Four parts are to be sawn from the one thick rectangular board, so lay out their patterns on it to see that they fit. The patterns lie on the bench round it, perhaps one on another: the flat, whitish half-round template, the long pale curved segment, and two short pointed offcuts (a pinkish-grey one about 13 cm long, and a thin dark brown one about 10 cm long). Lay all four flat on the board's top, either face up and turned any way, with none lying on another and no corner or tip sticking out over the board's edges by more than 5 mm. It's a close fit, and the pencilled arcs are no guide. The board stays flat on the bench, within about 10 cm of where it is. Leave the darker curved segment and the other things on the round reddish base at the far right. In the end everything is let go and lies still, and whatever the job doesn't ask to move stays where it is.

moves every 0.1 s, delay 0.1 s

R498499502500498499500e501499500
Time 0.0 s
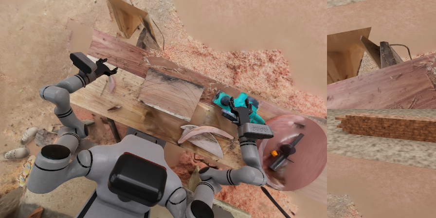C595 R592668245510560579599498488064e556656155 L436695289536581546577502436065e407658207

R493498506499494496500e505497499
R485496511498488492500e511495498
R478495515498482488500e517491498
R472496517497477485500e521488497
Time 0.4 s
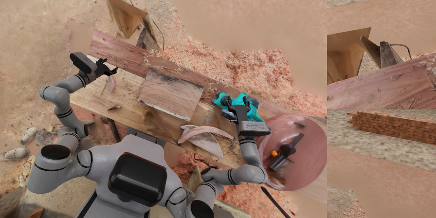C595 R587668248505561579600490501064e559654154 L436695289536581546577502436065e407658207

R467501515495473482500e525484497
R463506510494470481500e528481497
R461513502493468481500e529477496
R462521493491467481500e530474495
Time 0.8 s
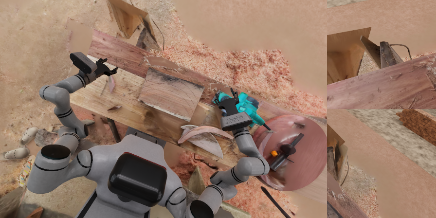C595 R572670253490567573585468542064e569647154 L436695289536581546577502436065e407658207

R465529483489466481500e530470496
R472534472488467482500e529467496
R481537462487469484500e527464495
R491539454485471486500e525463496
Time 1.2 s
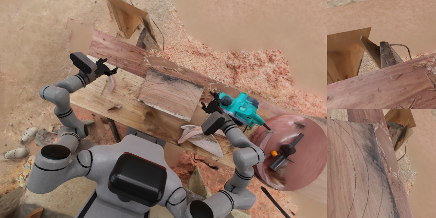C595 R557683244477582553544461581064e580636152 L436695289536581546577502436065e407658207

R501537448485474488500e522462497
R509533443485477490500e518462496
R515529441484481491500e515463496
R520523443485485492500e512465498
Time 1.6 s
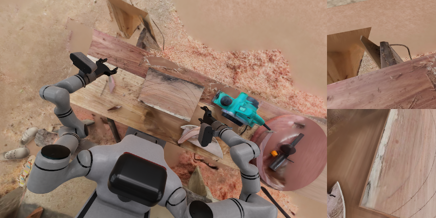C595 R556699221476594524505477597064e589621150 L436695289536581546577502436065e407658207

R521516448487487494500e509468497
R521511454489490496500e506472497
R519507463491494497500e504478497
R515504472494496497500e503484498
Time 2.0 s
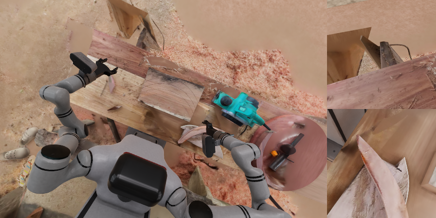C595 R564706200481598502486495599064e592609149 L436695289536581546577502436065e407658207

R509501484497498498500e501490499
R504500495e501496500
hold
hold
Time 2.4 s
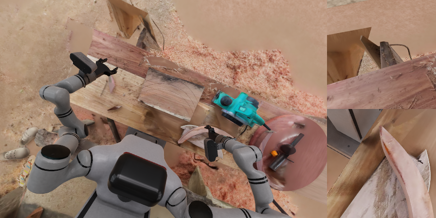C595 R567706194483599497483500599064e593606149 L436695289536581546577502436065e407658207

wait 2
R506502502500506500500
R512503503501511500500
R513504503501512500500
R507502501500508500500
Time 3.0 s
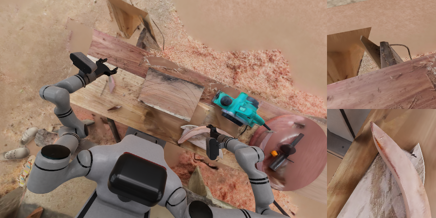C595 R570707195483599500493499600064e592606148 L436695289536581546577502436065e407658207

R505502501500506500500
R506502502501506500500
R507502502501507499500
R506502502501507500500
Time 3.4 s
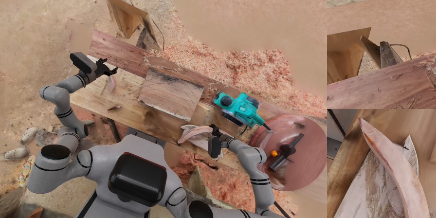C595 R573708196483599502502498600064e592606146 L436695289536581546577502436065e407658207

R507501501501506500500
R507502501500506500500
R505501501500505499500
R502500501
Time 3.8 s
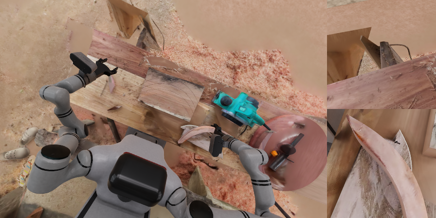C595 R575709196484599504511498599064e592606145 L436695289536581546577502436065e407658207

hold
hold
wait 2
R500507500
R499513500500500501500
